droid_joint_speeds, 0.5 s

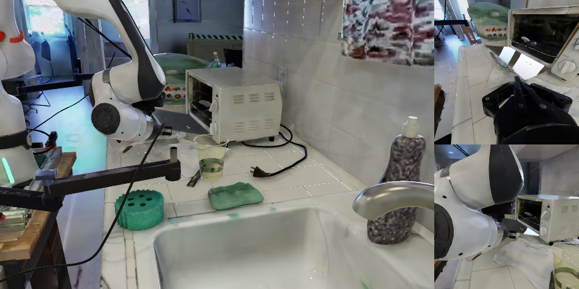R joints -30 13 4 -148 82 112 19, 433 23 58, 40 83 -39, 90 -44 -1, 0. Camera 366 -1060 429, 21 91 -36, 97 -22 0

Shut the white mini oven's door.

[-0.02, 0.00, 0.03, 0.00, 0.01, 0.01, -0.02, 1.00]
